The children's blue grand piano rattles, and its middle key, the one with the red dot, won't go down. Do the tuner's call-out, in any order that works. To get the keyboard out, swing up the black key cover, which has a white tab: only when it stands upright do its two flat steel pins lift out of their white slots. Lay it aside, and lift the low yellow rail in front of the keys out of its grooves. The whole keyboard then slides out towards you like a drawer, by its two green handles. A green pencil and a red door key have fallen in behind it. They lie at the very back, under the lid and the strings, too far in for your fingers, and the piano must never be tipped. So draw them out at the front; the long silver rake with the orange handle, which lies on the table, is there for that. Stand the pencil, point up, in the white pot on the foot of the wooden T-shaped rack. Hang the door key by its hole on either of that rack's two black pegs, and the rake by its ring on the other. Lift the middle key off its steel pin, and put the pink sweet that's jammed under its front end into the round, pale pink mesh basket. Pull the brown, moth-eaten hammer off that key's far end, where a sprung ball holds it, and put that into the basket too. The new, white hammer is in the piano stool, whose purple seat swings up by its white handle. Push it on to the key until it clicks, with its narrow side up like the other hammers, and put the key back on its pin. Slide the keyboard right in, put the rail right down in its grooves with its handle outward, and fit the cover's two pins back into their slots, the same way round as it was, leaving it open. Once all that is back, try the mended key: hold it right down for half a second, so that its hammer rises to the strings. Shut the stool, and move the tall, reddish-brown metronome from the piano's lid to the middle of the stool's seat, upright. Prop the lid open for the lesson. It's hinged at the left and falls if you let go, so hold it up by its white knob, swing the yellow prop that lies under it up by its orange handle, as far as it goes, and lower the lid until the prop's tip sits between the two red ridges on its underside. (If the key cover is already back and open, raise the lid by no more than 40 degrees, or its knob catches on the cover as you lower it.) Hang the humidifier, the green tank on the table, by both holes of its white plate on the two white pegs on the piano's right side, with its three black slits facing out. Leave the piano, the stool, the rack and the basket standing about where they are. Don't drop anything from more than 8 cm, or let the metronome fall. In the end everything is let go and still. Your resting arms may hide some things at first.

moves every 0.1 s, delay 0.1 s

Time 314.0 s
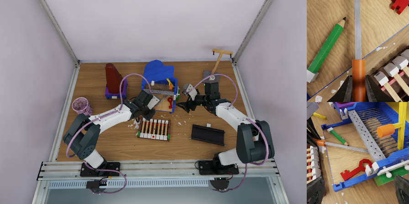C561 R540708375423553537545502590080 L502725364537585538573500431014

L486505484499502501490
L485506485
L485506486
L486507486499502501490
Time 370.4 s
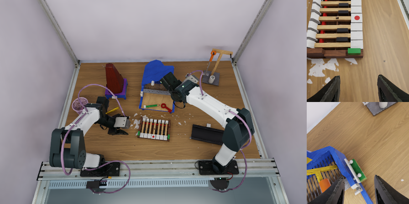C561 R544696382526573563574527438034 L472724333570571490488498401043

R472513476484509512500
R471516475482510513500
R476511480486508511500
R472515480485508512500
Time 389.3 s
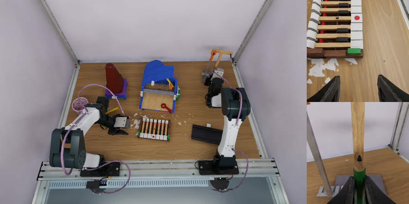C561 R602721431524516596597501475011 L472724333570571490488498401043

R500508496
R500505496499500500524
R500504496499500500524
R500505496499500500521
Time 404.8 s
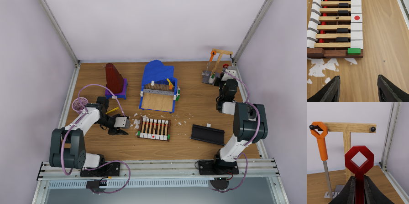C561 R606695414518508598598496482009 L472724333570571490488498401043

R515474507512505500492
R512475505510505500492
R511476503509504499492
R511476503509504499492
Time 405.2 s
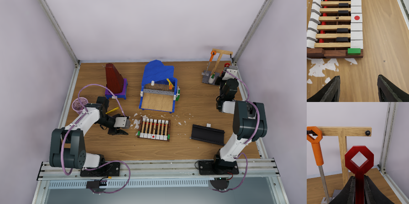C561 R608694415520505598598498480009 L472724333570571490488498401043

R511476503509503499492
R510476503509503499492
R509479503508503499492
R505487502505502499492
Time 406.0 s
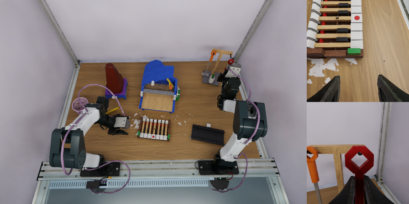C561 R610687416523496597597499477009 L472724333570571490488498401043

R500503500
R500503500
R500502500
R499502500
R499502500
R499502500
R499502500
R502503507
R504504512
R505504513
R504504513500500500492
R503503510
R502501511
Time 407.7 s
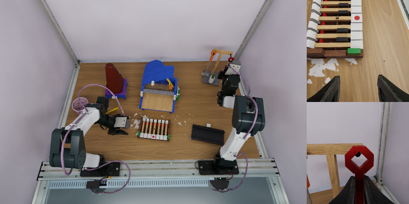C561 R613689422525497597597499475009 L472724333570571490488498401043

R501500507
R500501504
R499501502
hold
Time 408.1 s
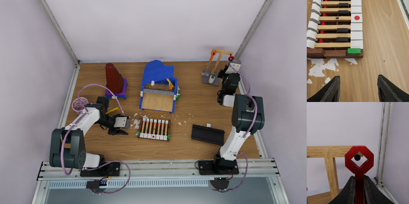C561 R614689424525496597597499475009 L472724333570571490488498401043

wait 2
R500501504
R500502506500498500492
R501502507
R500503506
R500502505
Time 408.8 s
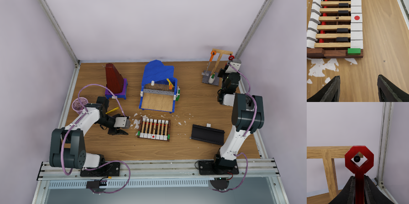C561 R614690426524496597597499476009 L472724333570571490488498401043

R499500505
R500501507
R501501508
R501502509
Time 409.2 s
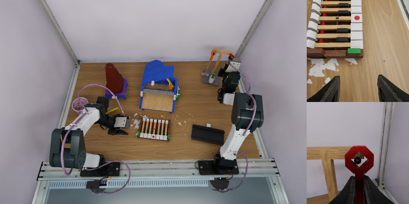C561 R614690427524496597597499476009 L472724333570571490488498401043

R502503509
R502503509
R502503509
R501502506
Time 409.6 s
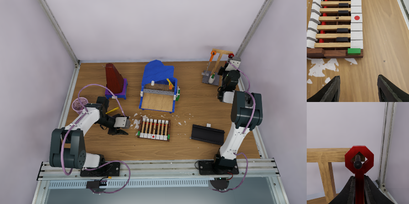C561 R615690430524496597597499476009 L472724333570571490488498401043

R499502503
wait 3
R498502500
R498504499
R499505499
R499504499
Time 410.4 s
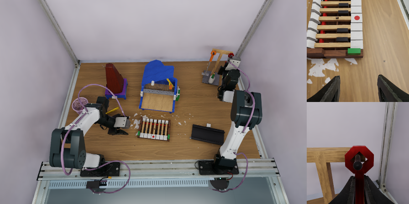C561 R615691431524496597597499476009 L472724333570571490488498401043

R499503499500500500526
R499501498501500500526
R499500498501500500523
hold
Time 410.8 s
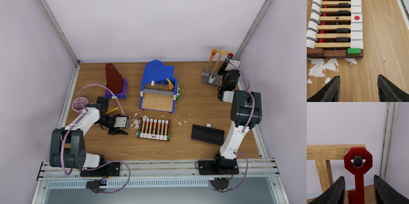C561 R615692431524497597597499476033 L472724333570571490488498401043

hold
R500501498
R500502498
R500503498
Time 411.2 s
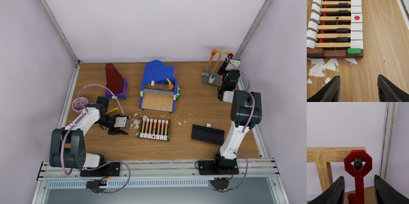C561 R615691431524495597597499476034 L472724333570571490488498401043

R500504499
R500504499
R500502500
R500502500
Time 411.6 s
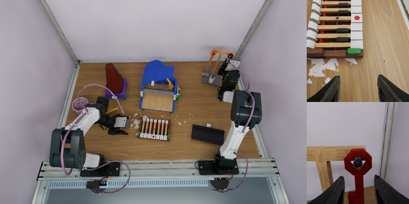C561 R615691431524496597597499476034 L472724333570571490488498401043

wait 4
R496503487 L507507501
R493504473 L515514501
R489503462 L522521501
R488486457504500499500 L524527501
R480470461507494497509 L517521504
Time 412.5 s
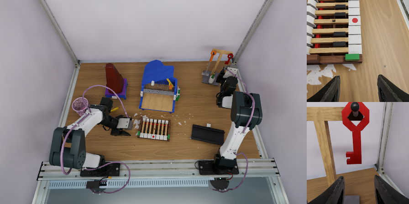C561 R614703423524506597597499476034 L476728332569571488486497401043

R472468464506489495509 L509512507501496499500
R470475472503486494506 L503505507502496499500
R466485474500483493500 L501504504
R463492474498481492500 L501503502
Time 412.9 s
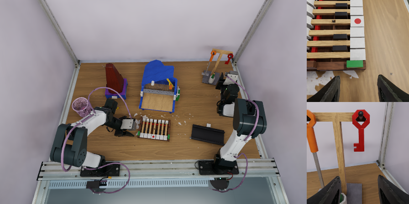C561 R609700411517505598599498483042 L479731333570571489487497401043

R465496475496482492500 L500503501
R463498473495481491500
R462499472495480491500
R465502474494481491500
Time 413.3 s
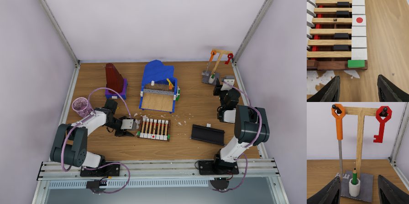C561 R601702403502509600600494499042 L479732333570571490489497401043

R463506472493480491500
R463507471492480491500
R465508472493481492500
R463510470492480491500
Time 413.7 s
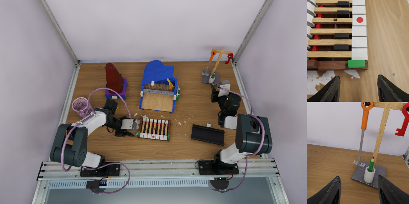C561 R592704395486516598598489516042 L479732333570571490489498401043

R462512470492479491500
R463514471491480492500
R462515469491480492500
R461516467491479492500
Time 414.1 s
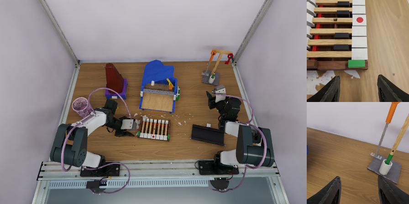C561 R585706387473523594594485530042 L479732333570571490489498401043

R464517468491480492500
R464518466490480492500
R463519464490479492500
R465519466490480493500
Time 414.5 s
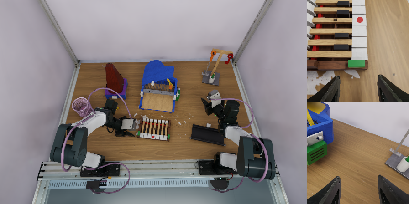C561 R575710378459532585586482548042 L479732333570571490489498401043

R464520463489479493500
R464521462489479493500
R466520464489480493500
R465519462489480493500
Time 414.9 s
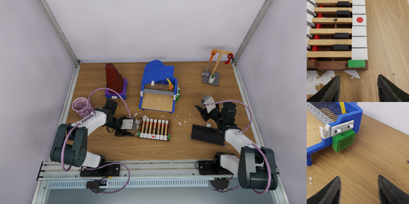C561 R567713371449540576577482561042 L479732333570571490489498401043

R466521460489479493500
R468518463490481493500
R468517462490480493500
R468517460490480493500
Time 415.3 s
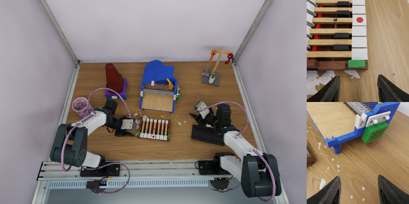C561 R557719360439551561563485576042 L479732333570571490489498401043

R471514464491481494500
R471512464492481494500
R471511464492481493500
R472509467493482494500
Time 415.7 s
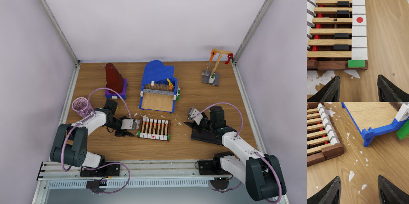C561 R549723351433558546550489586042 L479732333570571490489498401043

R472508468493482493500
R475507472493484493500
R476507474494484493500
R484504482496489495500
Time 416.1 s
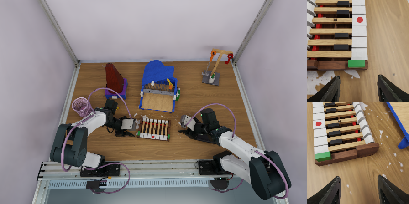C561 R539728339429566526531496595042 L479732333570571490489498401043

R487502486497491495500
R488500488498492496500
R487500488498491496500
R488499489498492497500
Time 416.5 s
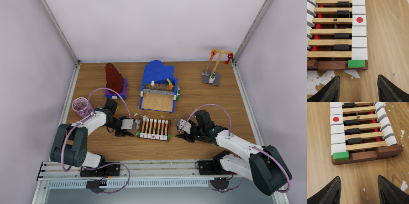C561 R535731334430570516522499598042 L479732333570571490489498401043

R490499491498493497500
R491497493499494498500
R491497493499494498500
R491497493499495498500
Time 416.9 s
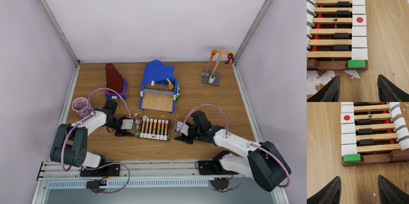C561 R533732331431571511517501599042 L479732333570571490489498401043

R491497493499494498500
R493496495499496498500
R495495498500497499500
R496494499
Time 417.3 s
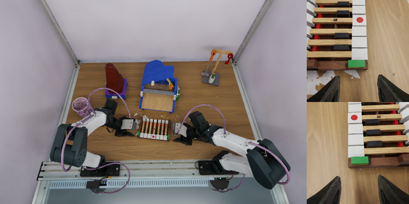C561 R531733329431572507513502599042 L479732333570571490489498401043

R497494500
R497494500
R497494500
R497495500
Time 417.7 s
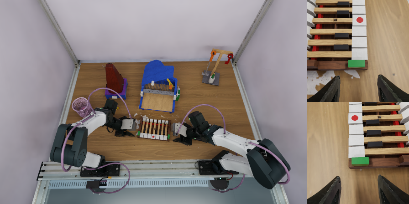C561 R531733329431572507512502599042 L479732333570571490489498401043

R499497499
hold
hold
hold
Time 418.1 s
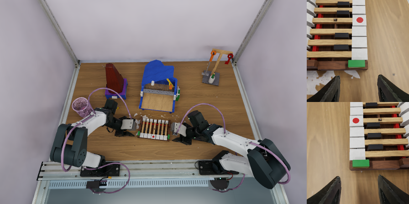C561 R530732328432573506511503599042 L479732333570571490489498401043

hold
R499499501
R499498501
R499498501
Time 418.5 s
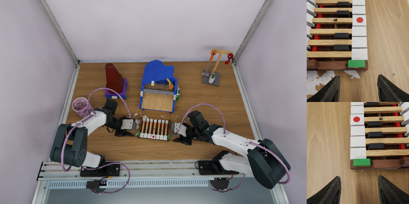C561 R531732328432573505511503599042 L479732333570571490489498401043

R499498501
R499498501
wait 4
R494504502 L505505500
R490508504 L510509501501501500500
R487510505501500500500 L512511501
R490511506 L512511503502500499500
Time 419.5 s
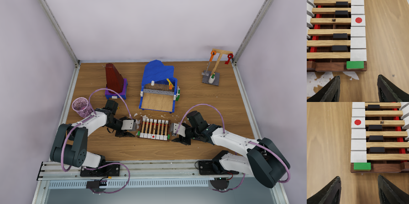C561 R529732328432573505509501600042 L480733333570570490488498401043

R491509506 L510511504
R492507506500503501500 L509512504
R493509504499503500500 L509511504
R493510503499503500500 L509511504
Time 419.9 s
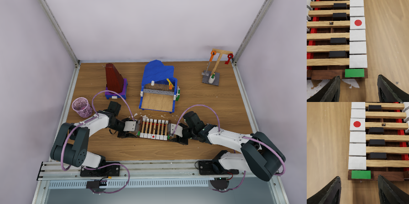C561 R526734329432573506508500600042 L482735332571570491487500401043

R494510503498503500500 L509511504
R496509502498503500500 L507509504
R499507502498503500500 L505507504
R500505501498503500500 L502506504
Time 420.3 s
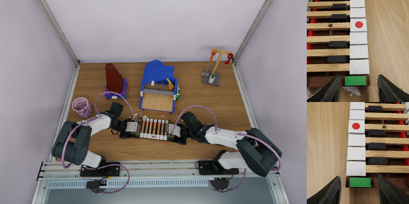C561 R524736330432573506508499600042 L485737333571570491487500401043

R501505500498503500500 L501505503
R501506499497503500500 L501505502
R502506499497502499500 L501506501
R503507498497502499500 L501505501
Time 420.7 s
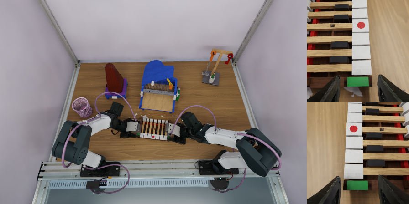C561 R523736331431572508509498600042 L485737333571569491488500401043

R503507497497501499500 L500504501
R503505497 L499502502
R503504497 L499501502
R503503497 L499501501
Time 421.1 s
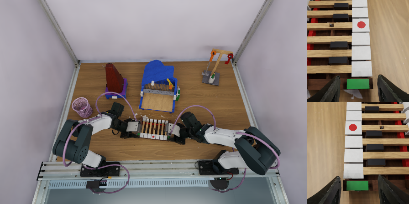C561 R523737330431572507510500599042 L485738333571569491488499401043

R501501499 L499501501
R501501499 L499501501
hold
hold
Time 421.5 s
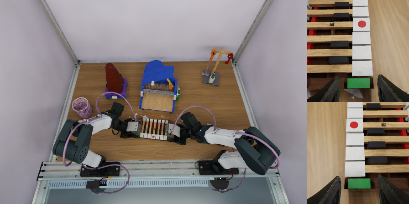C561 R524737330432573507510500599042 L485738333571570491488499401043

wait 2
R500500500500500500495 L500500500500500501495
R500499500500500500495 L500500500500500501495
R500499500500500500490 L499500500500500501490
R500499500500500500490 L499500499499500500490
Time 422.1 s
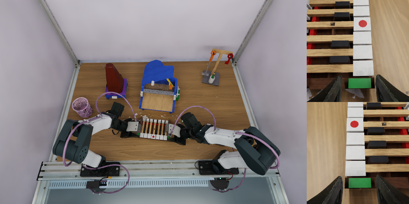C561 R524737330432573507510501599037 L485738334571570492488500401037

R500500500500500500490 L499500499499500500490
R500499500500500500490 L499500500499500500490
R500499500500500500490 L499500500499500500490
R500500500500500500490 L499500500499500500490
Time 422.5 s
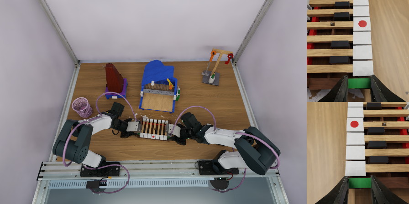C561 R524737330432573507510501599024 L485738333571570491488500401025

R500500500500500500490 L499500500500500500490
R500500500500500500495 L499500501500500500495
R500499500500500500495 L500500501500500500495
R500500500500500500495 L500500501500500500495
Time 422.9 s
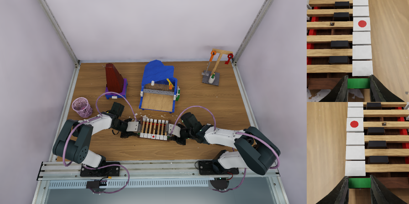C561 R524737330432573507510501599024 L485738333571570491488500401024

R500500500500500500505 L500500500500501500505
hold
hold
hold
hold
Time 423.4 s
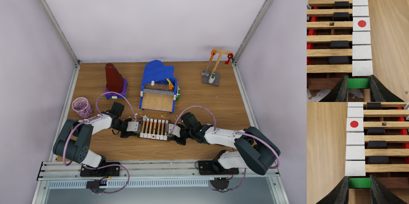C561 R524737330432573507510501599024 L485738333571570491488499401024

hold
R500484500 L500485500
R500468500 L500469500
R500453500 L500455500
R500444501 L499446501
